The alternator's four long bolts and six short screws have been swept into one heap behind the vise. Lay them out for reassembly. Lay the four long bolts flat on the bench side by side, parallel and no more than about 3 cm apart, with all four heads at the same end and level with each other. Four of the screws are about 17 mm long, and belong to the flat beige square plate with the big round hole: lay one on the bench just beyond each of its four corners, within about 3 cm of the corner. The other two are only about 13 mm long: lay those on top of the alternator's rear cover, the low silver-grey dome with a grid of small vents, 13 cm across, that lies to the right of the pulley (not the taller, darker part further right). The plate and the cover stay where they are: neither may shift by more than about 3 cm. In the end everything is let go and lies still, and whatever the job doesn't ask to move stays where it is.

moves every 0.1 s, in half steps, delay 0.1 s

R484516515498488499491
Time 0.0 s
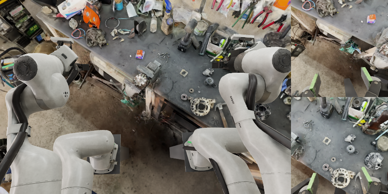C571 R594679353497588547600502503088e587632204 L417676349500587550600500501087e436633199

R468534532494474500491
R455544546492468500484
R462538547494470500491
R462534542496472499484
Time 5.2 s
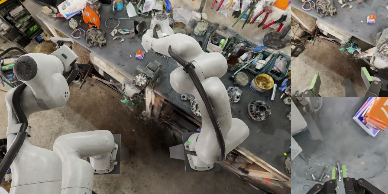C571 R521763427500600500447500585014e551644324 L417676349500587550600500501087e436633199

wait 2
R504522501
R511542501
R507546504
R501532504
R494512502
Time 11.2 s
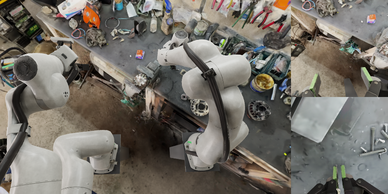C571 R547766402500600500500500600010e558627311 L417676349500587550600500501087e436633199

R485494555500466500500
R483502557500468500500
R483500557500468500500
R485500556498466499500
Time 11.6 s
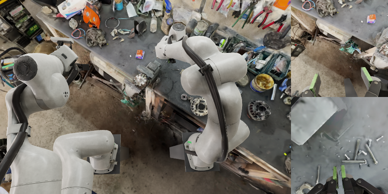C571 R543765413500600501475499597010e559631316 L417676349500587550600500501087e436633199

R483500557498466499500
R489502533498482501500
R492500529500484500500
R492498529500480500500
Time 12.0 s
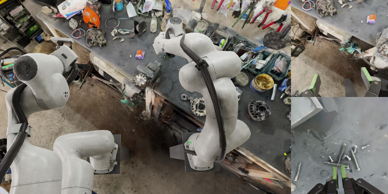C571 R541765422500600500457500590010e559637322 L417676349500587550600500501087e436633199

R488498537500480500500
R496502522498488501500
R498500515500490500500
R496498514500488500500
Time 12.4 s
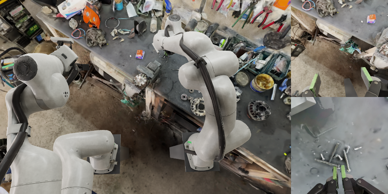C571 R539765427500600500447500585010e559641325 L417676349500587550600500501087e436633199

R495498518500490500500
R496500516498490499500
R496500516499490498500
R494500514500492500500
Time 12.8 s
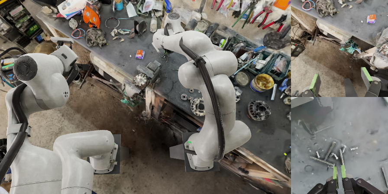C571 R538765430500600500441500581010e559643327 L417676349500587550600500501087e436633199

R498500513500492500500
R501498510500494500500
R499498504
hold
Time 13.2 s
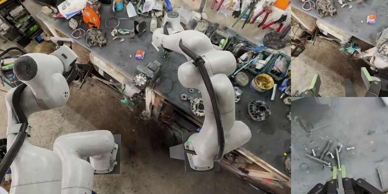C571 R537765432500600500438500578010e559644328 L417676349500587550600500501087e436633199

hold
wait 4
R502516499498498501500
R502532499498494501500
R501538504
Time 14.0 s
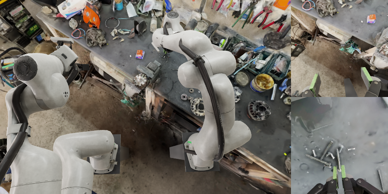C571 R537767432500600499437501577010e559645328 L417676349500587550600500501087e436633199

R498532507
R497516503
R498518501
R499514502502500499490
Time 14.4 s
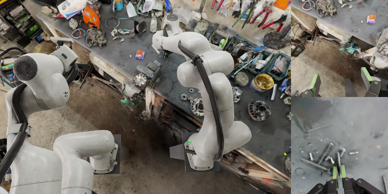C571 R538772432500600499436501576010e559648330 L417676349500587550600500501087e436633199

R499504504502500499490
R499504502500500500492
R498504501500502500492
R500492500500502500492
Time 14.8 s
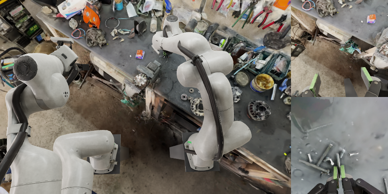C571 R537772432500600499436500576009e559648331 L417676349500587550600500501087e436633199

R499482498
R499462498
R501448496
R501464498
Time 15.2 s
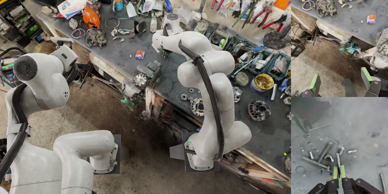C571 R537768433500600500436500577009e560647330 L417676349500587550600500501087e436633199

R501490498
R502508499
hold
R501496502
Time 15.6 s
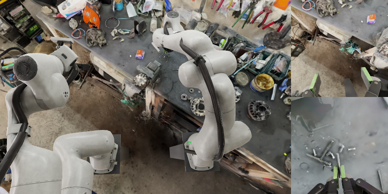C571 R537765432500600499436500577008e560645329 L417676349500587550600500501087e436633199

hold
hold
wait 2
R513500480500514500492
R526500461500528500492
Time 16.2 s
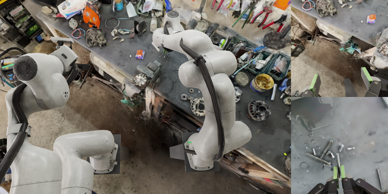C571 R538765432500600499438501578008e560644328 L417676349500587550600500501087e436633199

R533498449502534499492
R530498452502534501492
R528500452501532502492
R530502454501534502492
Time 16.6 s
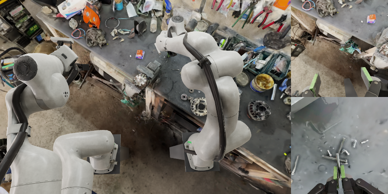C571 R544765423500600499458501591008e561637323 L417676349500587550600500501087e436633199

R532500453502534499492
R528500452502532499492
R528500452500534500492
R529502456500532500492
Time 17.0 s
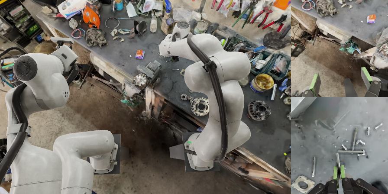C571 R551765413500600499483501598008e562631318 L417676349500587550600500501087e436633199

R517502474502518499492
R511510480502516501492
R509514483501520502492
R515518481500518500492
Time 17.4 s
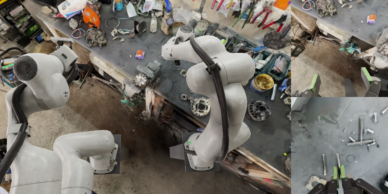C571 R555766407500600499499501600008e563628315 L417676349500587550600500501087e436633199

R509510487502512499492
R500510494502506499492
R499512498
R499516502
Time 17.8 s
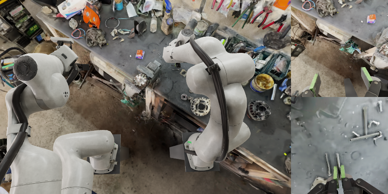C571 R557769404501600500507500600008e563628315 L417676349500587550600500501087e436633199

R497516505
R497514505
R499512502
R499508502501500502514
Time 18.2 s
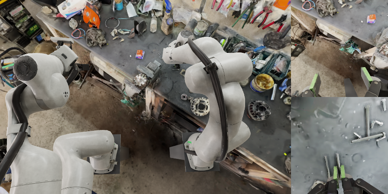C571 R557772405501600500507500600008e562629316 L417676349500587550600500501087e436633199

R497504503501500502505
R497502503501500502505
hold
hold
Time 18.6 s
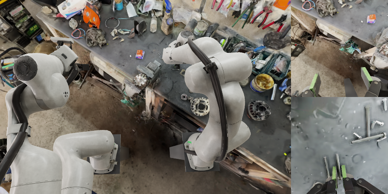C571 R557772405501600500507500600013e562630316 L417676349500587550600500501087e436633199

hold
hold
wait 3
R500484500
R500468500
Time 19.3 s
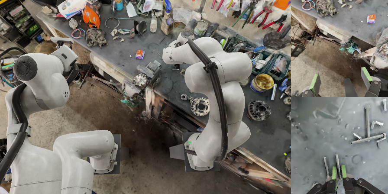C571 R556772405500600500507500600013e562630316 L417676349500587550600500501087e436633199

R485456513498514501500
R470460526498530499500
R454480541499534498500
R449496546499534498500
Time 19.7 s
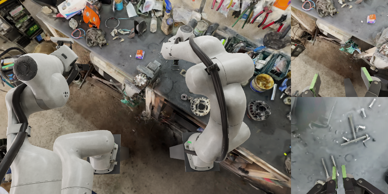C571 R552765409499600500521500598013e562629315 L417676349500587550600500501087e436633199

R453502547499536498500
R451498548498536499500
R449496546499534498500
R449498546499534498500
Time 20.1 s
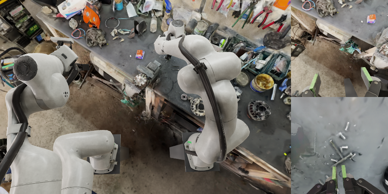C571 R541765419499600500545500589013e556635319 L417676349500587550600500501087e436633199

R456500542499532498500
R463498536498528499500
R473498529499522498500
R486498517499512498500
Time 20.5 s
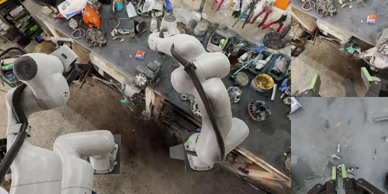C571 R532765427500600500564500577013e551642323 L417676349500587550600500501087e436633199

R487498512500510500500
R487496512500512500500
R486496515499510498500
R487500512499508498500
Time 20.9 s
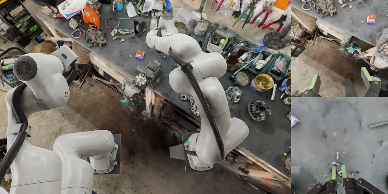C571 R529765430499600500570500572013e550646325 L417676349500587550600500501087e436633199

R491500511499508498500
R492498509499508498500
R490496509499508498500
R490496509500508500500
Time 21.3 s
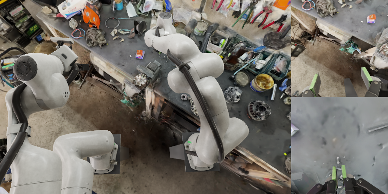C571 R527765432500600500573500568013e549648326 L417676349500587550600500501087e436633199

R495498506
hold
hold
hold
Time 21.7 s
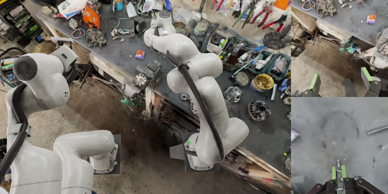C571 R526765433499600500575500566013e548650326 L417676349500587550600500501087e436633199

hold
R501512498
R499528498499502498500
R500536500
R497532503
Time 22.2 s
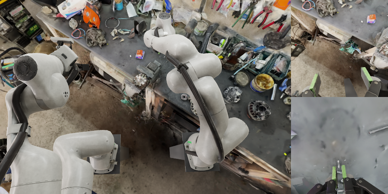C571 R526769433500600500576500566013e548651327 L417676349500587550600500501087e436633199

R497518503
R499510502
R499506502500500500487
R499504502500500500487
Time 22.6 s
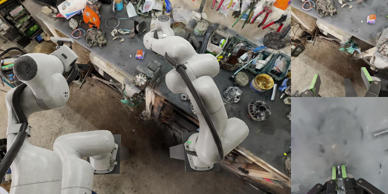C571 R526772433501600500576500565012e547653328 L417676349500587550600500501087e436633199

R498502501500500500490
hold
R501492498
R501480498
R501460498
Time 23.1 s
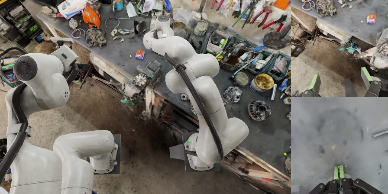C571 R526772433501600500576500565005e548653328 L417676349500587550600500501087e436633199

R501446498
R503466497
R503492497
R501508498
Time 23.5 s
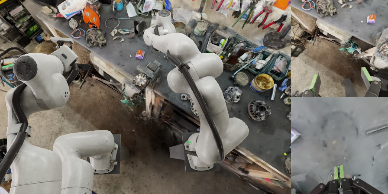C571 R526764433500600499576500565005e549649326 L417676349500587550600500501087e436633199

hold
R500496500
hold
hold
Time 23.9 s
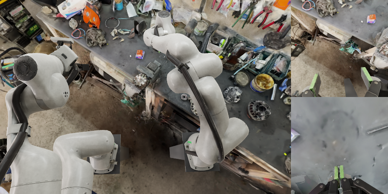C571 R526765433500600500576500565005e549649326 L417676349500587550600500501087e436633199

hold
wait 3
R519500478500504500496
R538500458501508502496
R550498444501508502496
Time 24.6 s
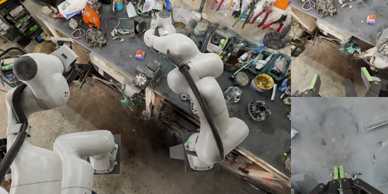C571 R528765430501600499577500564005e549647325 L417676349500587550600500501087e436633199

R546498445501508502496
R542500446500508500496
R542502446502508499496
R542500446502508499496
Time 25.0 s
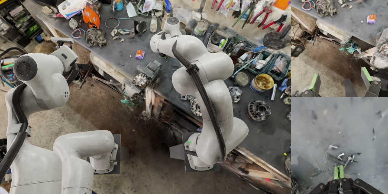C571 R538765419500600499581500559005e552637319 L417676349500587550600500501087e436633199

R545498447500508500496
R545498447500508500496
R545498449500508500496
R545500447502508499496
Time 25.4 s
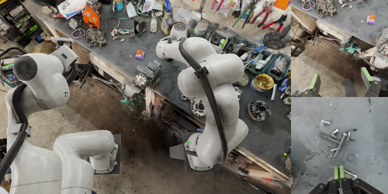C571 R547764408500600499584500554005e556629313 L417676349500587550600500501087e436633199

R545500447502508499496
R545498447500508500496
R545498447500508500496
R545498449500510500496
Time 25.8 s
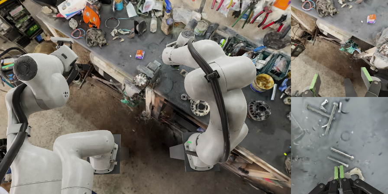C571 R557764397500600499587500549005e561623308 L417676349500587550600500501087e436633199

R545500447502510499496
R545500447502508499496
R540500453502506499496
R527500471
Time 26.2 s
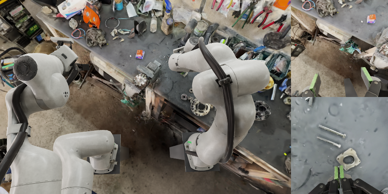C571 R566765386500600500590500543005e565618302 L417676349500587550600500501087e436633199

R520508482500504500496
R518514482500506500496
R521518479
R514514485500502500496
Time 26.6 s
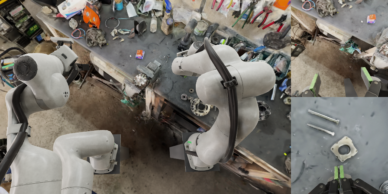C571 R571766381501600500592499540005e567617301 L417676349500587550600500501087e436633199

R507506494
R502508501
R499514504
R499518504
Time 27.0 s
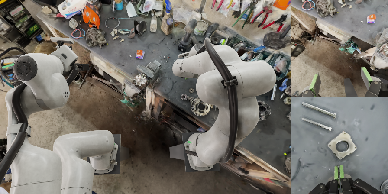C571 R572768379501600499592500539005e568617301 L417676349500587550600500501087e436633199

R500516506
R499512504
R499512504
R501510504501500502514
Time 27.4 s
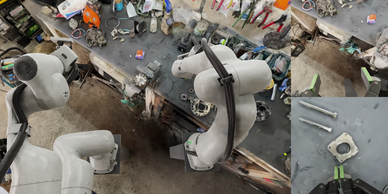C571 R572771379501600499592500539005e566619303 L417676349500587550600500501087e436633199

R500506506501500502506
R501502504501500502505
R499500504
hold
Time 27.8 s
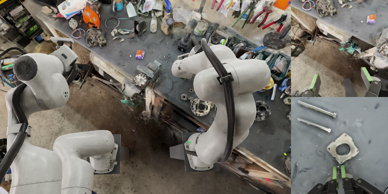C571 R572772379500600500592500539010e566619304 L417676349500587550600500501087e436633199

hold
hold
hold
hold
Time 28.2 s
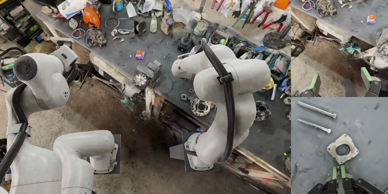C571 R572772379500600500592500539010e567619304 L417676349500587550600500501087e436633199

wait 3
R500484500
R500468500
R487458514499506498500
R477462528499510498500
R465482544499510498500
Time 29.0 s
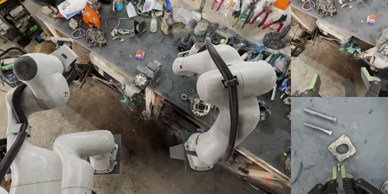C571 R570766382499600500593501537010e568617302 L417676349500587550600500501087e436633199

R467494549499512498500
R465502550499512498500
R461500551500510500500
R461500551500510500500
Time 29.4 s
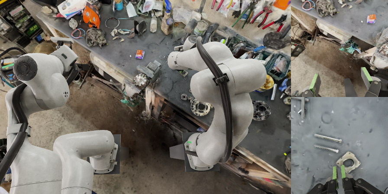C571 R563764392500600500596500529010e563621305 L417676349500587550600500501087e436633199

R463500552500512500500
R461500551499512498500
R461500551500512500500
R463500551500512500500
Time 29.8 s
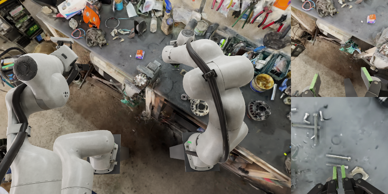C571 R555764402500600500598500521010e559626310 L417676349500587550600500501087e436633199

R463500551500510500500
R480500531498506499500
R481498528498506499500
R483498528500508500500
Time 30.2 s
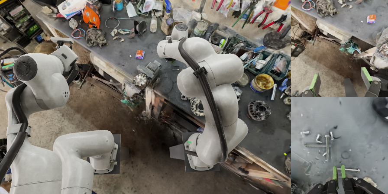C571 R548765411500600500599500516010e555631314 L417676349500587550600500501087e436633199

R475498535502506499500
R486502517
R492500515500504500500
R492498515
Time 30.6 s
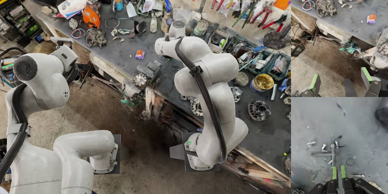C571 R545765415500600500599500512010e553634317 L417676349500587550600500501087e436633199

R489498518500504500500
R489500514
R491498511499504498500
R491498513
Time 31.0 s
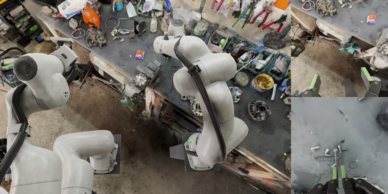C571 R542765418500600500600500510010e553636318 L417676349500587550600500501087e436633199

R494500514
R495500512499502498500
R499498504
hold
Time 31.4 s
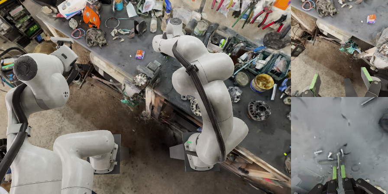C571 R541765420500600499600500509010e552638319 L417676349500587550600500501087e436633199

hold
hold
R503510497502506499500
R505524494502508499500
R501528496
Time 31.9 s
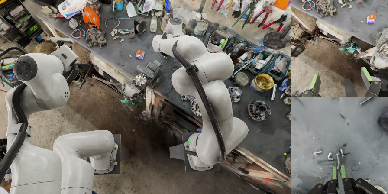C571 R541766420500600499600500506010e552638320 L417676349500587550600500501087e436633199

R499524502
R497512505
R499510504
R499508502500500500490
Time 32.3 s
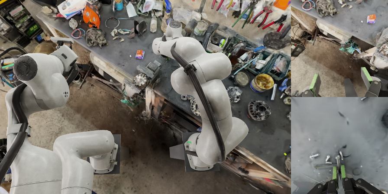C571 R542770420501600500600499505010e551640321 L417676349500587550600500501087e436633199

R499506502500500500490
R499500502500500500492
R498500501500500500493
R500490500500500500493
